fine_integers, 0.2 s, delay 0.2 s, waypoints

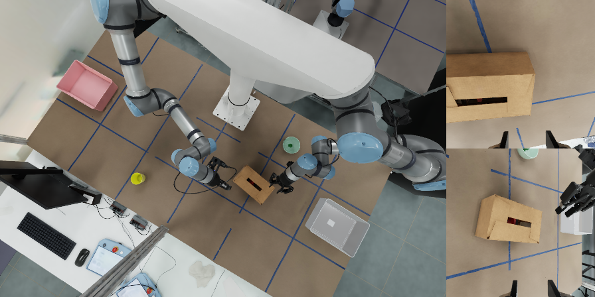R 502 207 340, 1 64 -77, 0 77 64, 42. L 383 464 233, 58 -3 -82, 17 98 9, 52. Camera 445 151 1362, -10 -6 -99, -50 87 0
50212,20673,33980,74,29462,10688,4231,38302,46371,23319,2537,25114,432,5197

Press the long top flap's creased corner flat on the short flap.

50215,20653,33974,173,29478,10743,4287,37742,46558,25586,2531,25101,427,5984
